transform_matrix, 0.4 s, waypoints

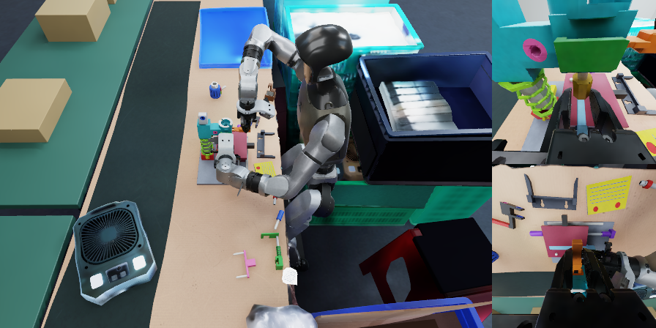R 222 -31 157, 3 0 -100, 4 100 0, 14. L 290 -29 92, -1 -96 -29, -100 2 -5, 24. Camera 260 737 948, -3 -61 -79, -100 5 0
right matrix: -0.998 0.044 0.035 0.222 0.044 0.999 0.000 -0.031 -0.035 0.001 -0.999 0.157; gripper: 0.014
left matrix: -0.051 -0.999 -0.008 0.290 -0.290 0.022 -0.957 -0.029 0.956 -0.047 -0.291 0.092; gripper: 0.024

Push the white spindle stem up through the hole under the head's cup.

right matrix: -0.998 0.043 0.035 0.222 0.043 0.999 0.002 -0.030 -0.034 0.003 -0.999 0.157; gripper: 0.000
left matrix: -0.050 -0.999 -0.010 0.289 -0.291 0.024 -0.956 -0.029 0.955 -0.045 -0.292 0.115; gripper: 0.000
